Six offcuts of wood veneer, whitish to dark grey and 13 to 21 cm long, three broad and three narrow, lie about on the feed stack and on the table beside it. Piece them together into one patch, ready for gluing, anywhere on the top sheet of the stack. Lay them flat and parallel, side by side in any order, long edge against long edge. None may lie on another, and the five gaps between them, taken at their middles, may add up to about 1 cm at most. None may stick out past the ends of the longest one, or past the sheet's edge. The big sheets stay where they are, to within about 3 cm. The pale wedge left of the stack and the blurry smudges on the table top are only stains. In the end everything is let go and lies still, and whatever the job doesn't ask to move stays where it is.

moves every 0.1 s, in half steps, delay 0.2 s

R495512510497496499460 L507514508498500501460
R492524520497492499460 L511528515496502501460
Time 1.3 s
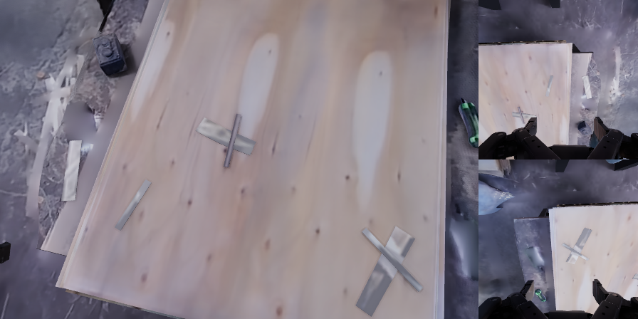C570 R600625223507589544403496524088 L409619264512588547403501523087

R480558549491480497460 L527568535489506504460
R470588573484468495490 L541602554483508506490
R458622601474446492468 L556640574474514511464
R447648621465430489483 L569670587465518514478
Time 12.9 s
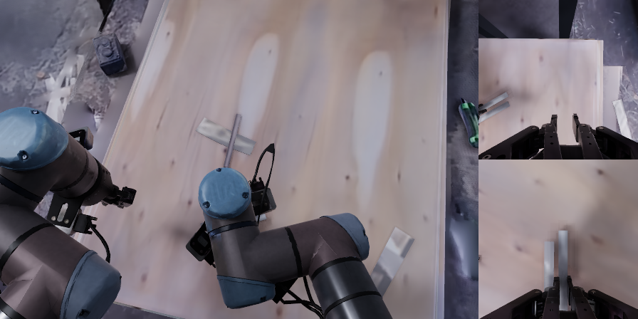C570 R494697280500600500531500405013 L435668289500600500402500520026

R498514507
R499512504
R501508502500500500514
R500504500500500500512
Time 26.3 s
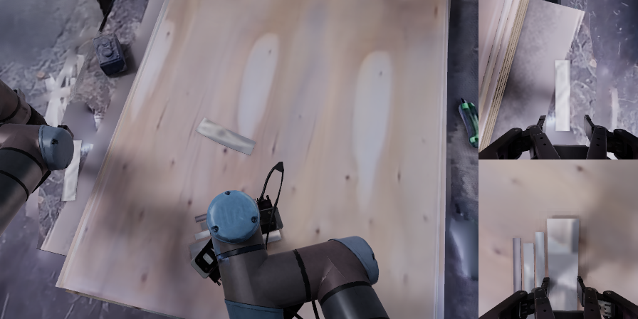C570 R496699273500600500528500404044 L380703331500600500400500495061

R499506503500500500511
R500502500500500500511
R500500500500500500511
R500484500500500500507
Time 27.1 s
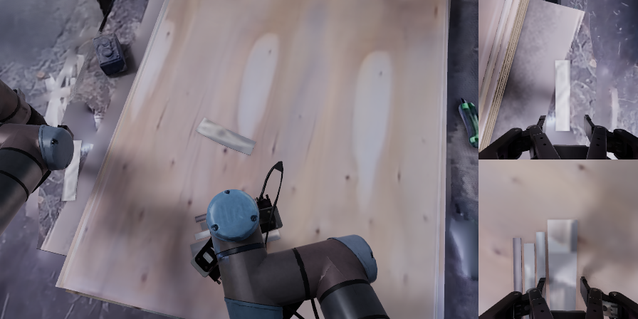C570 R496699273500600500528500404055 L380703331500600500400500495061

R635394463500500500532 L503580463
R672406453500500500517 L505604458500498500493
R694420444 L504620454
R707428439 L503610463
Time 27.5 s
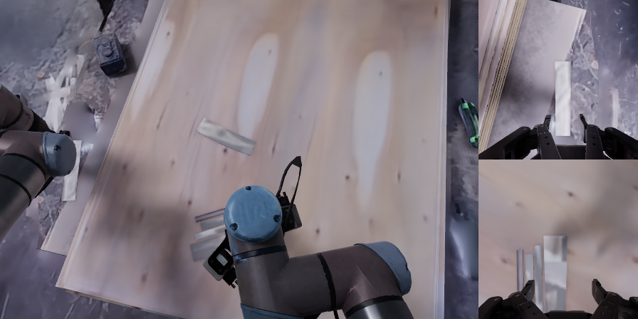C570 R506687271500600500528500404087 L380708329500600501400500495045

R713434438 L502594474
R715438437 L501570483
R717438436 L501550489
R704444441 L500532494
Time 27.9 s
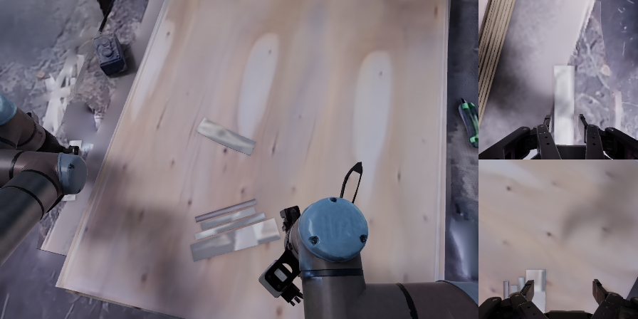C570 R533677264500600500528500404087 L381721324500600501400500494045

R690446443 L501522496
R653458453 L501514496
R620466462 L501510496
R580478474 L501508496
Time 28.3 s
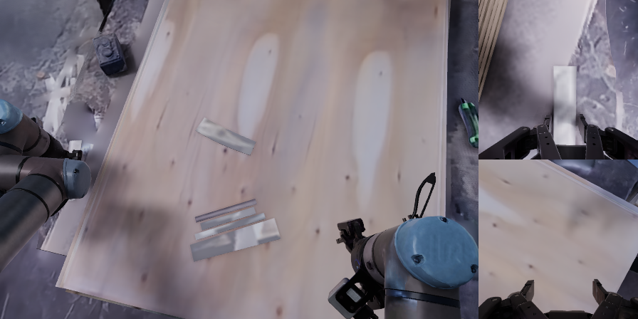C570 R555671258500600500528500404087 L381724324500600501400500494045

R547488484 L501508497
R526494489 L499506498
R513498494 L499504498
R505500496
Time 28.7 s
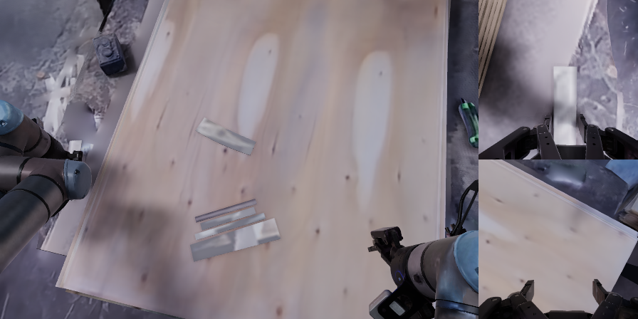C570 R567667254500600500528500404087 L381725324500600501400500494045

hold
hold
hold
hold
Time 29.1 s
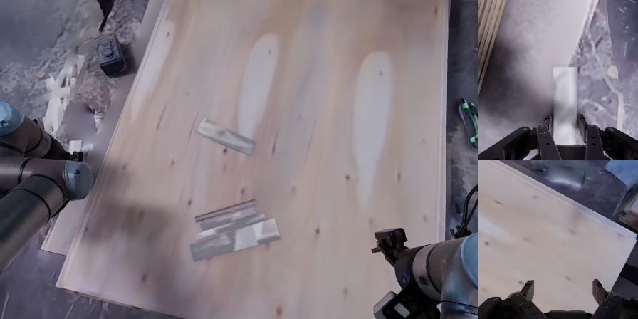C570 R567667254500600500528500404087 L381725323500600500400500494045

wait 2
L500496500500500500494
L500496500500500500494
L500496500500500500486
L501496502500500500486
L501492502500500500489
L501490502500500500492
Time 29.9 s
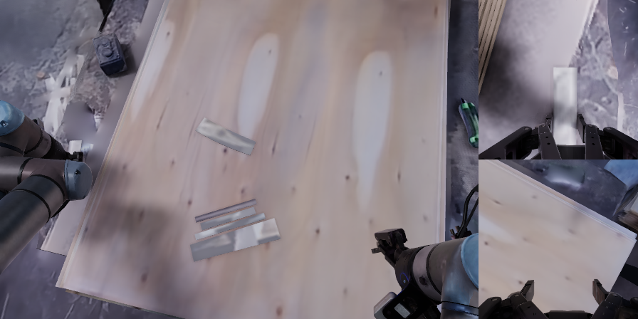C570 R567667254500600500528500404087 L381725323500600500400500494040

L501472502
L501456502
L501412502500500500464
L500372500500500500464
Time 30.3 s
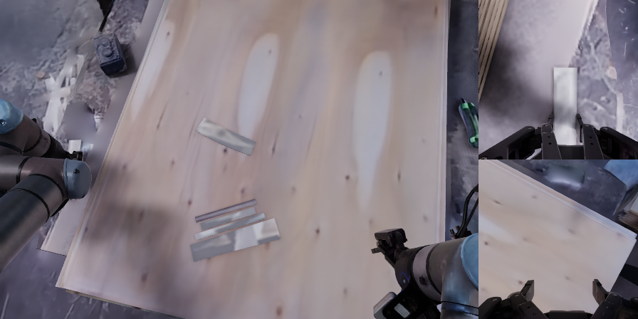C570 R567667254500600500528500404087 L381724323500600500400500494035

L525336494500506500464
L551312487500512500490
L606338475500530500490
L654372463500544500490
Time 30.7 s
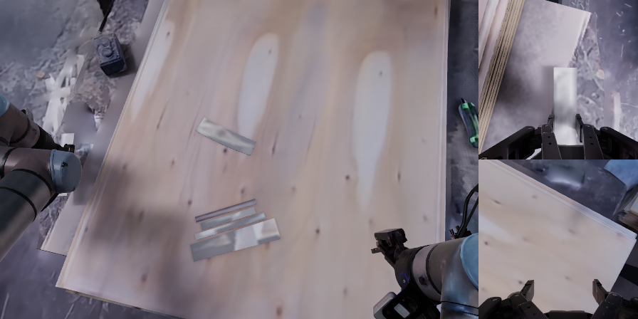C570 R567667254500600500528500404087 L382710323500600500400500494035

L694416455500562500490
L719452448500574500490
L732476444500584500490
L738490442500592500490
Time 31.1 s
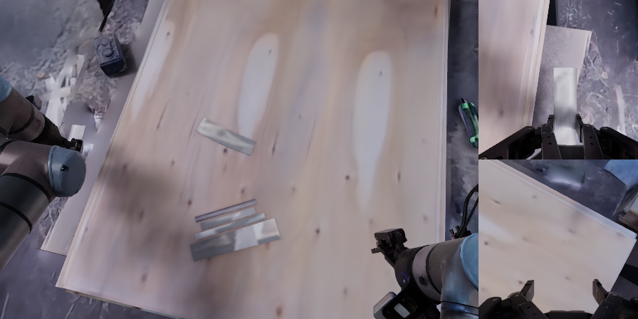C570 R567667254500600500528500404087 L398693320500600500401500511035

L742496441500598500490
L742498441500600500490
L744498440500602500490
L744500440500600500490
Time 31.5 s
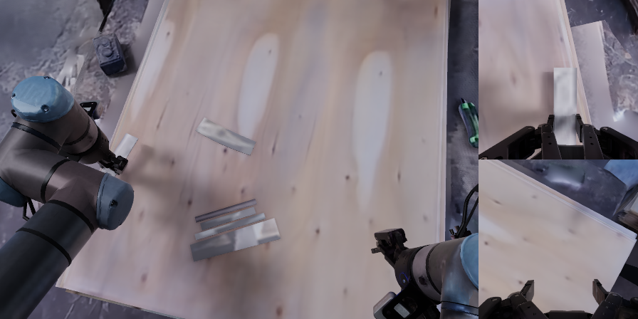C570 R567667254500600500528500404087 L426691314500600500411500546035

L744500440500596500490
L744500442500592500490
L730516445500580500490
L717528449500570500490
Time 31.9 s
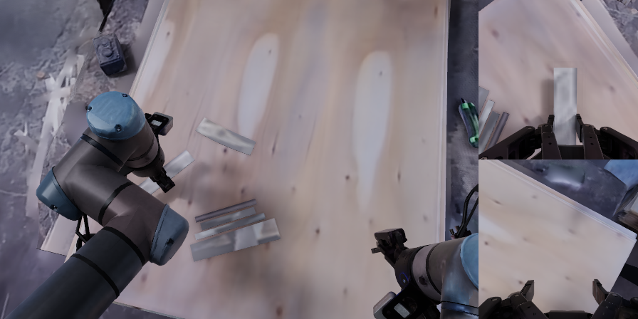C570 R567667254500600500528500404087 L455690307500600500437500578035

L664544460500550500490
L617556472500536500490
L572548482500522500490
L539536491500512500490
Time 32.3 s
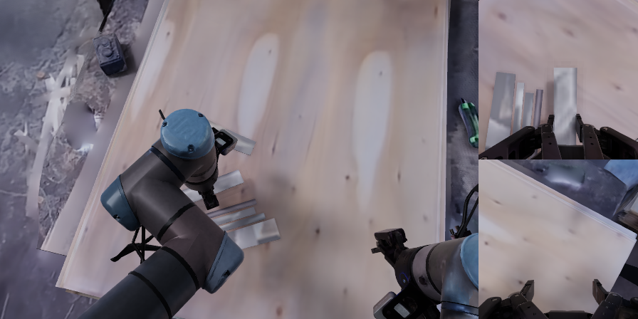C570 R567667254500600500528500404087 L480693301500600500463501593035

L522522495500506500490
L509514497
L503510497
L501508497
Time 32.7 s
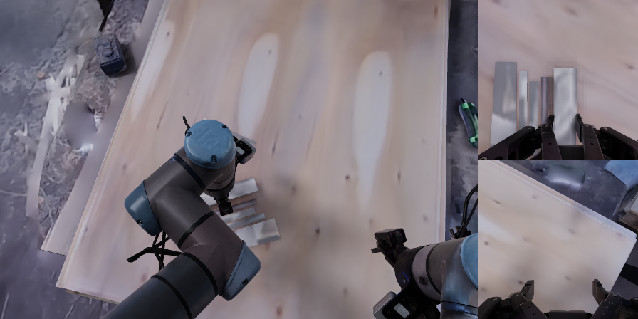C570 R567667254500600500528500404087 L487697300501600500470500595035

L501506497
L502504499
hold
hold
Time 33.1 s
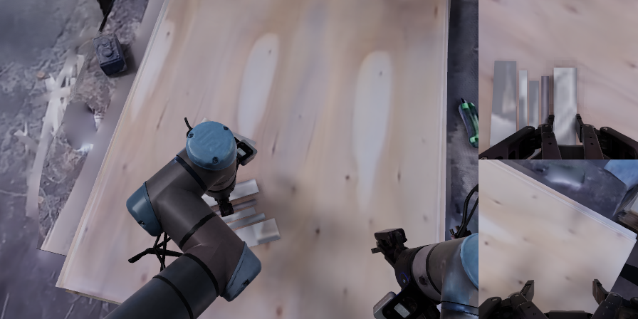C570 R567667254500600500528500404087 L487698299500600500470501595035

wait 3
L499504498
L501510496
L502514493
L502518493
L500516494
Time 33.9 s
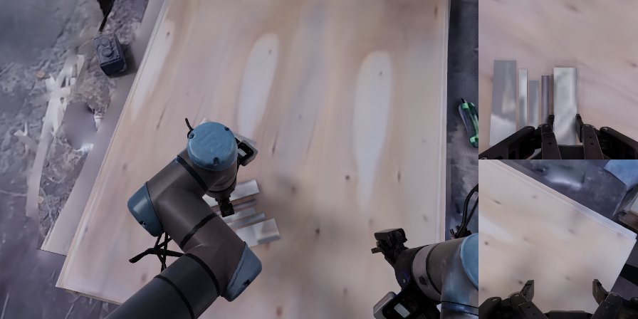C570 R567667254500600500528500404087 L488698299500600500470501595035

L501514496
L499508498501500502514
L499506498501500502511
L499502498500500500511
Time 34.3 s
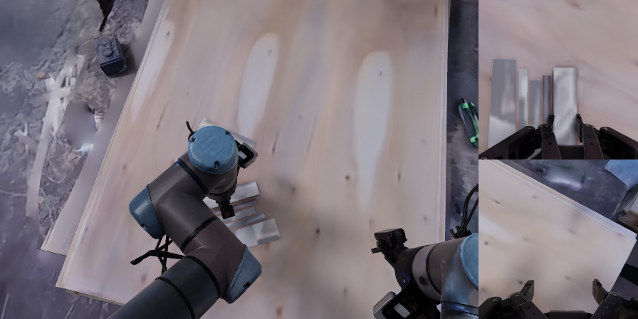C570 R567667254500600500528500404087 L488700298500600500470501595035

L499500498500500500511
L500482500500502500511
L499466504
L505438540500524500526
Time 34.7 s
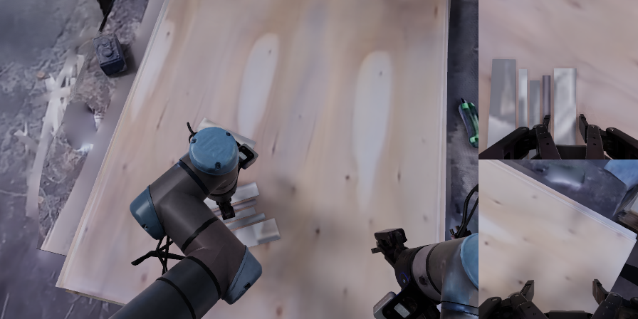C570 R567667254500600500528500404087 L488701298500600500470500595046

L513414578502546499526
L520410630502580499526
L525414671500608500525
L527424689500614500517
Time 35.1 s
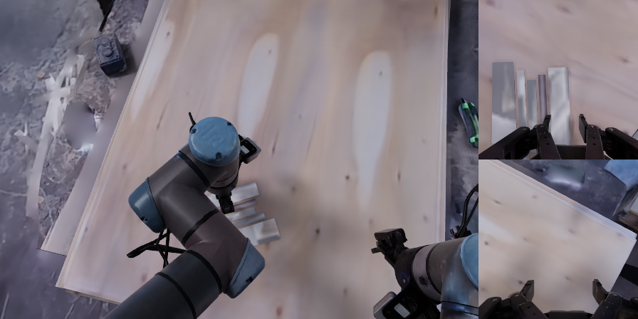C570 R567667254500600500528500404087 L489695302500600500478500598050

L527434695500614500500
L521450664500590500500
L514462632500568500500
L508476588500542500500
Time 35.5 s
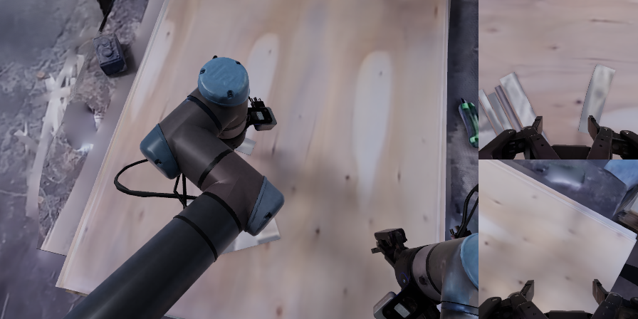C570 R567667254500600500528500404087 L492685323500600500523500597072

L505486553500524500500
L501492529500512500500
L501496515
L498496507
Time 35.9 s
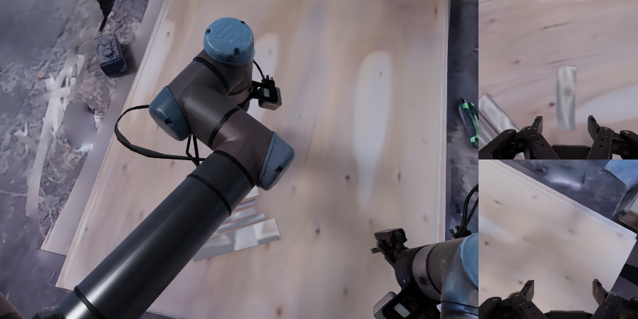C570 R567667254500600500528500404087 L494682336500600500543500590072

L499498504
hold
hold
hold
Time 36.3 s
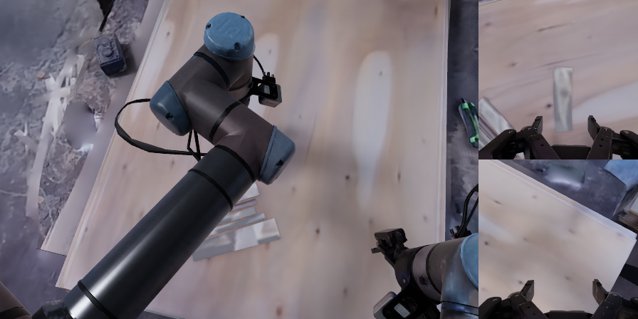C570 R567667254500600500528500404087 L494681337500600500545500589072

hold
L496510499500498500484
L492522501500500500484
L485550505500500500484
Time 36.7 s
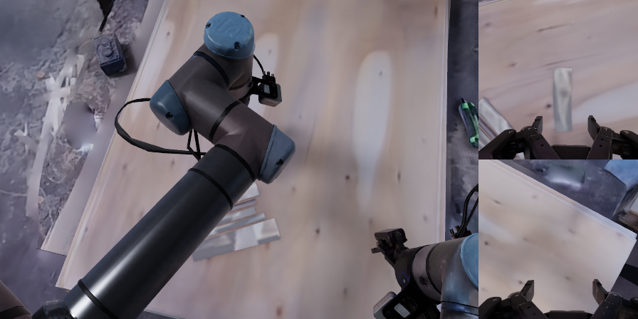C570 R567667254500600500528500404087 L494681337500600500545500589072

L476576510
L475598513500500500492
L473614513
L478602509
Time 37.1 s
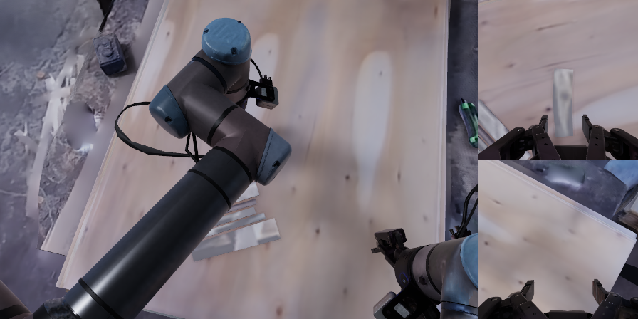C570 R567667254500600500528500404087 L492686338500600500545500589056

L485586507
L491562503
L494542502
L498528501
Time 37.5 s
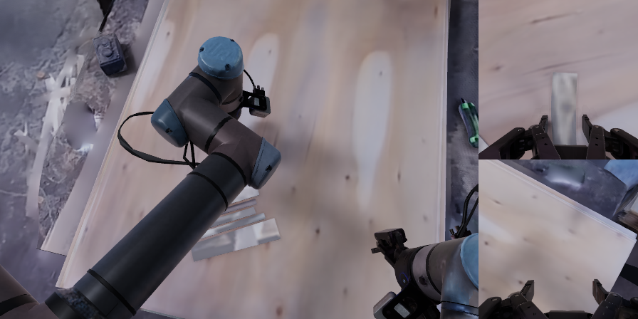C570 R567667254500600500528500404087 L489698339500600500545500590056

L498518501
L500510500
L500506500
L500504500
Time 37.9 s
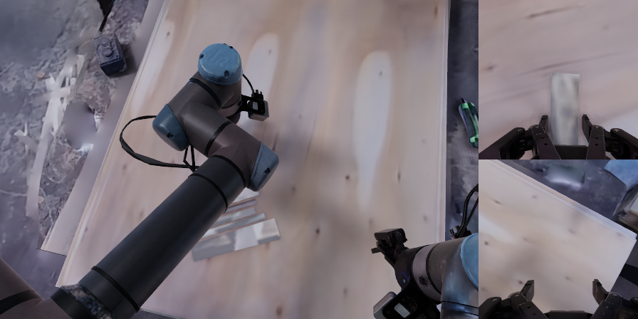C570 R567667254500600500528500404087 L489702339500600500545500590056

hold
hold
hold
hold
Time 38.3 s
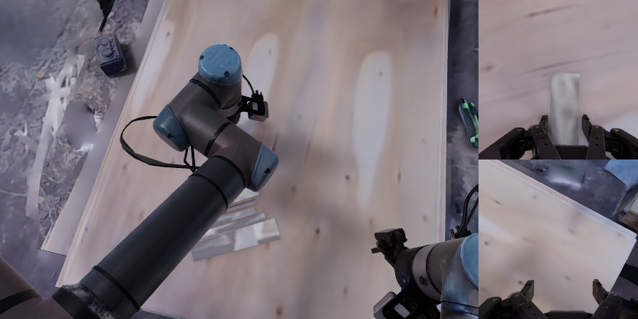C570 R567667254500600500528500404087 L489703340500600500545500589056

L499498498
hold
L499496498500500500493
L499496498500500500493
L499496498500500500485
L499496498500500500485
L499490498500500500489
L499484498500500500492
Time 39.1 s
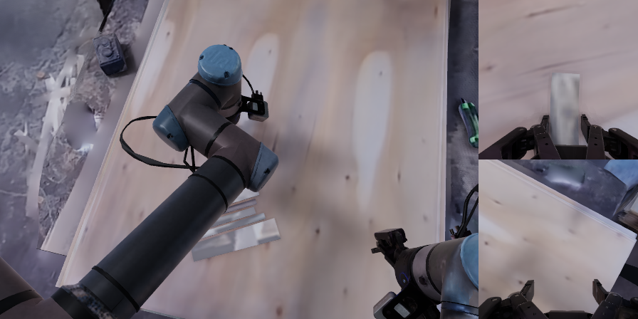C570 R567667254500600500528500404087 L489702339500600500545500589051

L499472498500498500495
L499456496500496500495
L496436468500474500460
L492420437500452500460
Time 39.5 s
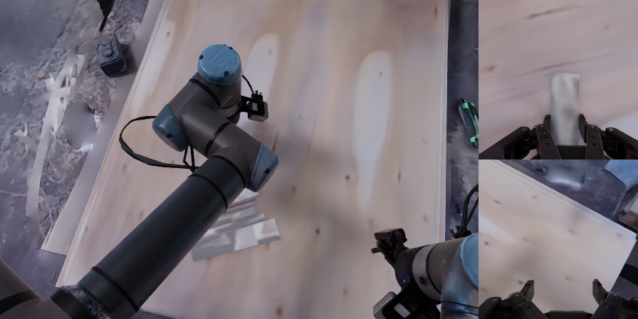C570 R567667254500600500528500404087 L489702339500600500545501589046

L486432395500420500460
L481448359500394500490
L479480347502386499490
L478508345502388499490
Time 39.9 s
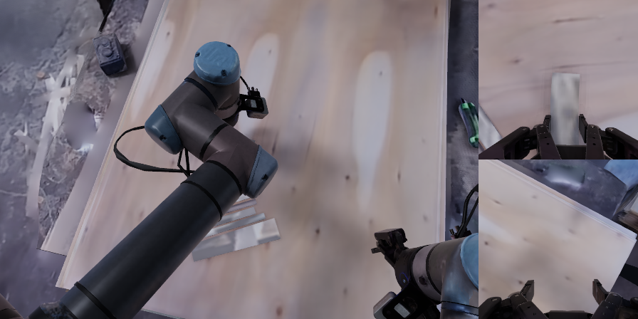C570 R567667254500600500528500404087 L488694333500600499528501596046

L483528379502412499490
L489542415502436499490
L494534449500460500490
L497522473500478500490
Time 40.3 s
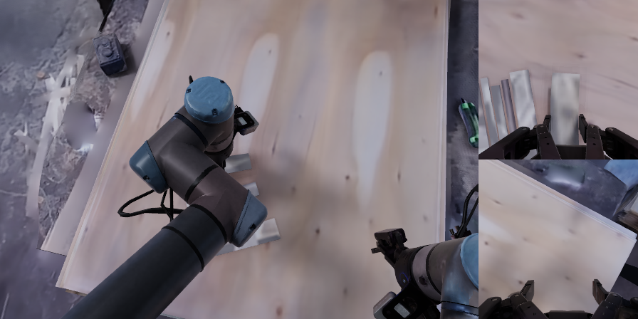C570 R567667254500600500528500404087 L485694315500600500484500599046

L500510487500490500490
L500502494
hold
L502496499
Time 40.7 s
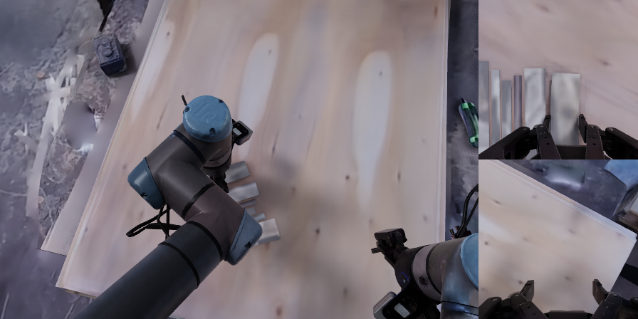C570 R567667254500600500528500404087 L484698311499600499472500596046

L502494499
L502496499
hold
hold
hold
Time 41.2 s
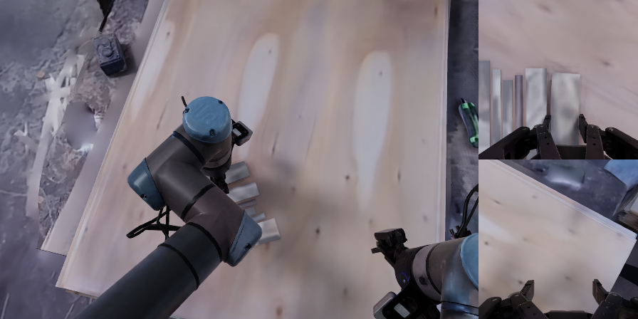C570 R567667254500600500528500404087 L484698310500600500471500596046

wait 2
L501508497
L503514495
L504520494
L504522494
L503522497
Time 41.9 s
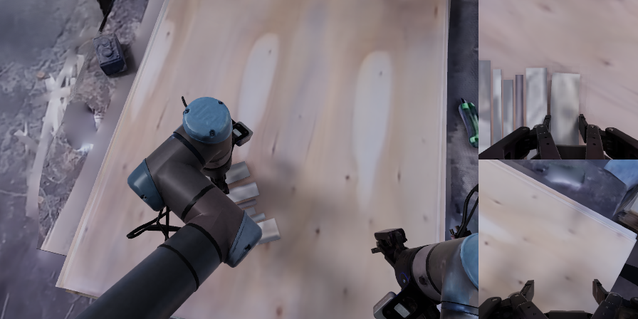C570 R567667254500600500528500404087 L485698310500600500471500596046

L501518497
L499514498500500500514
L499510498500500500511
L500504500500500500511
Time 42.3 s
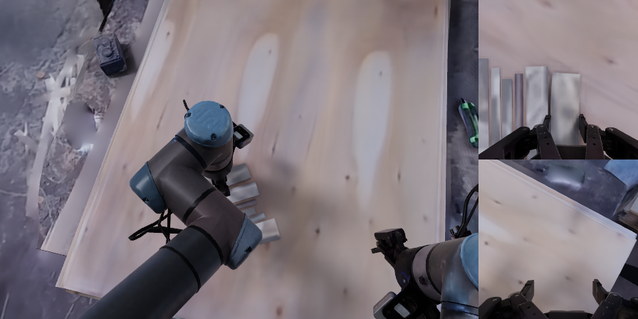C570 R567667254500600500528500404087 L485700310500600500471500596046

L500502500500500500511
L500490500500500500511
L500480500
L495480510500500500460
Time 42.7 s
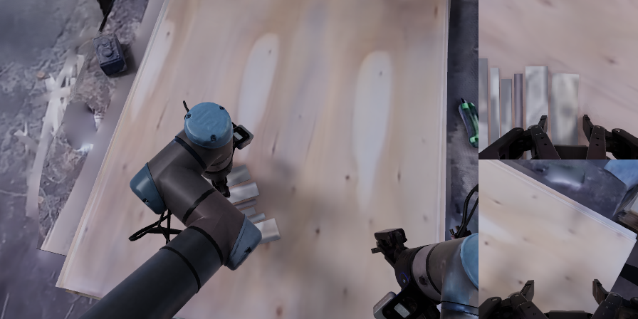C570 R567667254500600500528500404087 L485701310500600500471500596057

L490480520500500500460
L476490542500500500460
L465498558
L465514554500500500460
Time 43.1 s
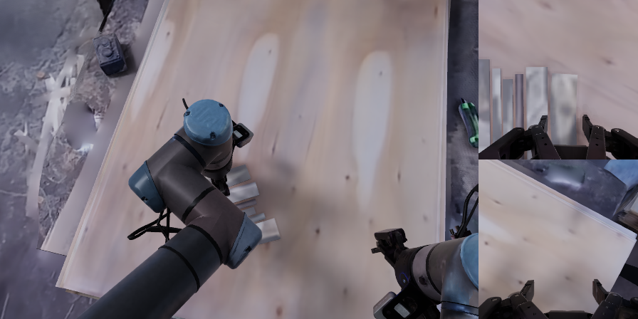C570 R567667254500600500528500404087 L485699310500600500472500596052

L471526546500500500466
L480526530500500500481
L489524518500500500483
L495518510500500500488
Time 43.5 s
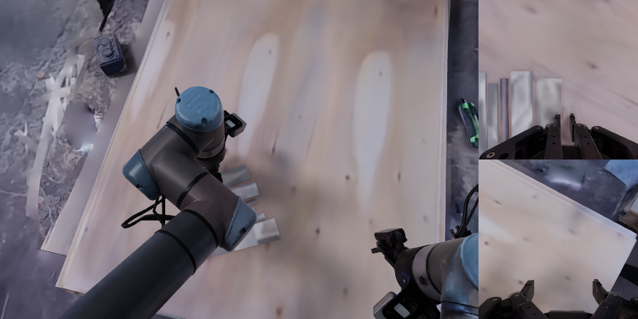C570 R567667254500600500528500404087 L481699316500600500472500596014

L497514505
L497510505
L499508503
L498506501
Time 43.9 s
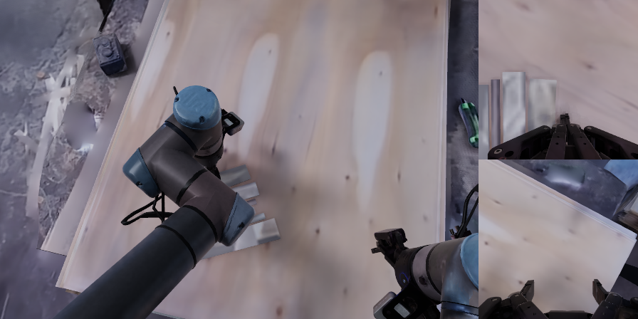C570 R567667254500600500528500404087 L480701318500600500472500596000

L498506501
L498504501
L498504501
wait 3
L498506501
L498504501
L498504501
L497504499
L497504499
L497504499
L497504499
L497504499
L497504499
L499500498
L499494496
L500494494
L501494489
L503494484
L506494481
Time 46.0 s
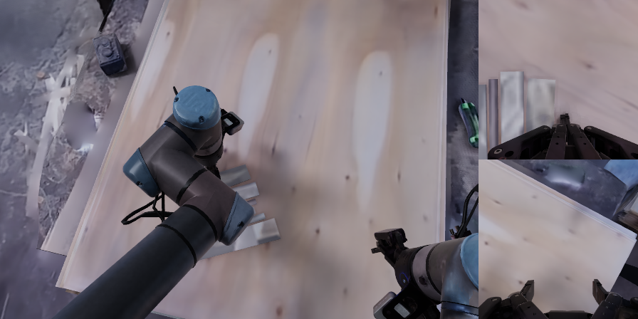C570 R567667254500600500528500404087 L480702318501600500472500596000

L508494479
L508494479
L508494479
L508494479
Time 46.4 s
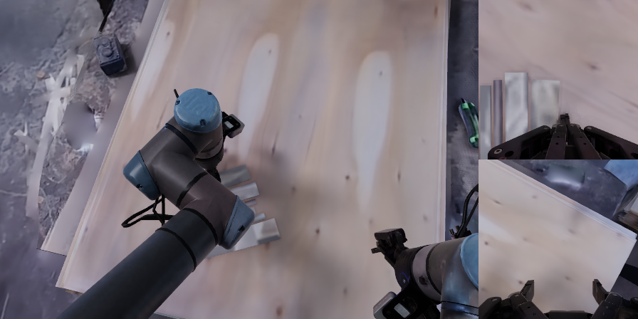C570 R567667254500600500528500404087 L480702316500600500472500596000

L510494478
L510494478
L510494478
L510494478
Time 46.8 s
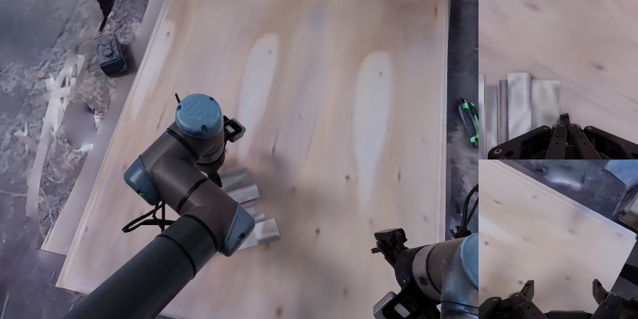C570 R567667254500600500528500404087 L481702314500600500472500596000

L510494478
L510494478
L507494483
L504494488
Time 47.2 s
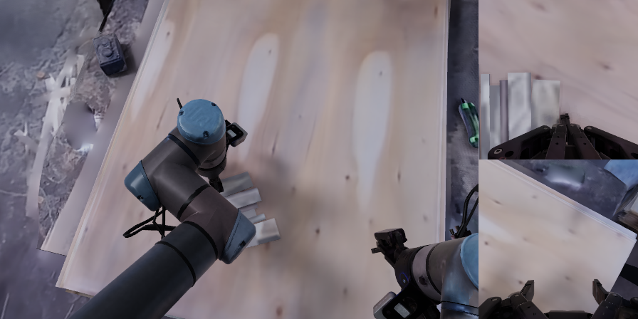C570 R567667254500600500528500404087 L482702311500600500472500596000

L503488495
L501482502
L499470504
L500460506
